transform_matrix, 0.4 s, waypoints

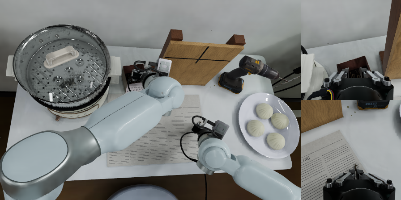R 487 -194 14, 49 -26 -83, -51 -86 -3, 6. L 689 83 118, 62 15 -77, -3 -98 -21, 29. Camera 304 196 864, 33 -20 -92, -7 -98 18
right matrix: 0.710 -0.506 0.490 0.487 -0.438 -0.862 -0.256 -0.194 0.552 -0.033 -0.833 0.014; gripper: 0.006
left matrix: 0.782 -0.031 0.623 0.689 -0.156 -0.977 0.146 0.083 0.604 -0.211 -0.769 0.118; gripper: 0.029

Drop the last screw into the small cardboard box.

right matrix: 0.730 -0.352 0.586 0.493 -0.314 -0.934 -0.170 -0.182 0.607 -0.060 -0.792 0.056; gripper: 0.000
left matrix: 0.686 -0.108 0.720 0.657 -0.226 -0.972 0.069 0.078 0.692 -0.210 -0.691 0.147
